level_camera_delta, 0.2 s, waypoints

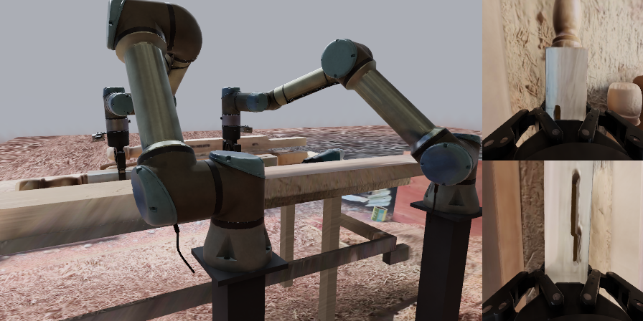R -40 315 1442, 0 100 0, 39 0 -92, 77. L -442 316 1271, 1 100 0, -39 0 92, 77. Camera 371, 0 20 98, 100 0 0

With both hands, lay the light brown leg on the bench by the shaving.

R501507498499500499459 L501506499499500500460
